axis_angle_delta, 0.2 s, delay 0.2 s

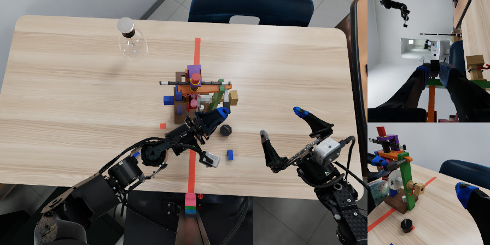R 276 -198 230, 81 59 0, 59 -81 -1, 92. L 295 -75 215, 56 -82 3, 1 -3 -100, 12. Camera 143 19 762, 22 1 -98, 6 -100 0

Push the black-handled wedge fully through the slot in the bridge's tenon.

right gripper: 9.2
left position: 0.7 -0.2 0.1; rotation: 0.00 0.38 0.92 1.1; gripper: 0.0
